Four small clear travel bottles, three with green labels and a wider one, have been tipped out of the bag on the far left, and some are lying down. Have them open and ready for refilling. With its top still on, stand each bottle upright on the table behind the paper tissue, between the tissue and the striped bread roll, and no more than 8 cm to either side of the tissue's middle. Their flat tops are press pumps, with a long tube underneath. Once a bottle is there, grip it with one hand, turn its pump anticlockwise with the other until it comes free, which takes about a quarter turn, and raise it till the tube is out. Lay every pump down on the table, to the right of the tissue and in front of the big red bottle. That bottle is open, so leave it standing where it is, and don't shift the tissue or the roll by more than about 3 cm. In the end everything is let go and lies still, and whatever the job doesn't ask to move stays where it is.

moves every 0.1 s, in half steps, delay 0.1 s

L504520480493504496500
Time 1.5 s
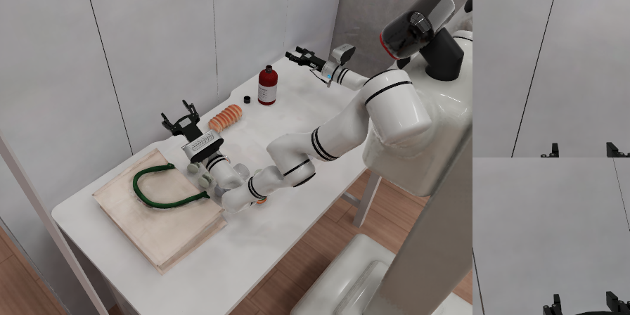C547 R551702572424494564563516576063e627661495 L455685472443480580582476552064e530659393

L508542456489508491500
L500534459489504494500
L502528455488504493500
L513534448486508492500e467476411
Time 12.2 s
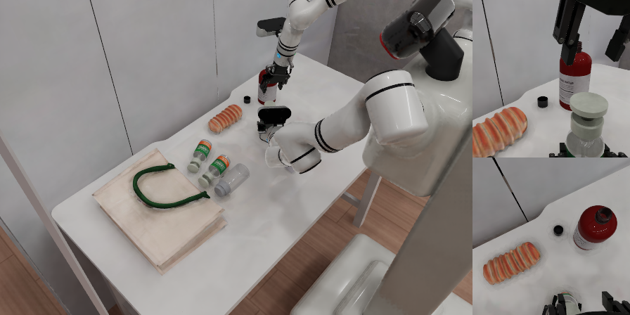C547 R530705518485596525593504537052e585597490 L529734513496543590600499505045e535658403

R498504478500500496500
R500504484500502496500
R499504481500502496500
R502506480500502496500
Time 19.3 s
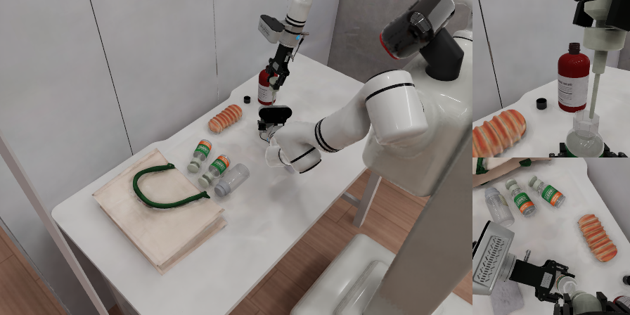C547 R529695512475596489460500591037e598598509 L529733514496542591600500504045e535658403

R498480499
R496480498
R496482498
R498488499
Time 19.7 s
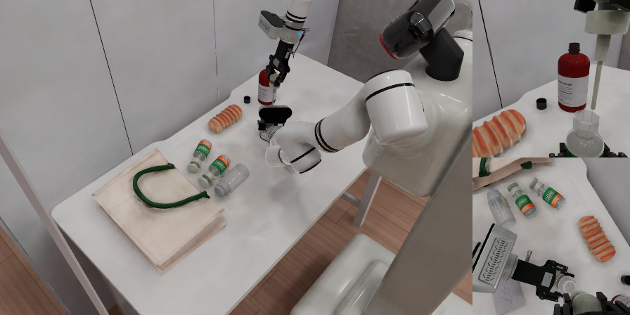C547 R530692512475596489459500591037e598596509 L529733514496542591600500504045e535658403

R498494499
R498496499
R498496499
R498496499
R498496499
R498496499
R496496498
R496498498
hold
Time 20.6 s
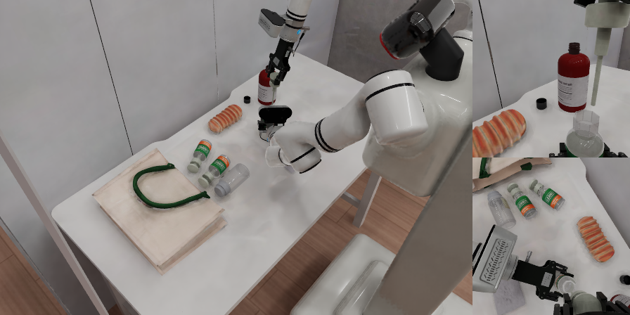C547 R529691512475596489460500592037e599596509 L529733514496542591600500504045e535658403

hold
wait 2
R499498497500498500507 L500500500500500500518
L500500500500500500518
L500496500501500498514
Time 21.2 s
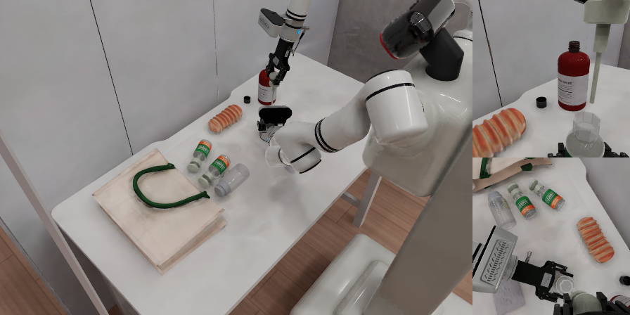C547 R529690512475596489459500591037e599596509 L529734513496543590600500504054e535658403

L501496503
hold
hold
L503496504
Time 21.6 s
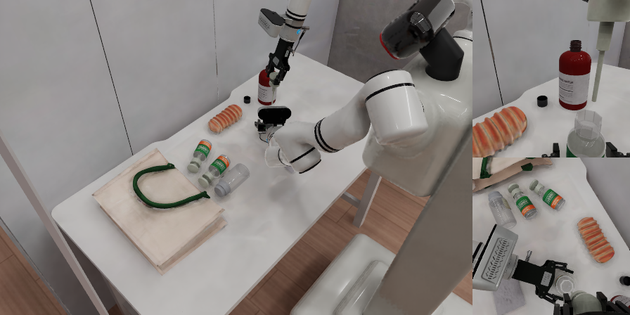C547 R529690512475596489459500591037e599595509 L529734513496543590600500505062e534658402

R501498510498506508500 L503488486498500495500
R504498518498510515500 L505482466495500488500
R512498532499514518500 L484480441489496478500
R514498537498514520500 L473484425483492472500
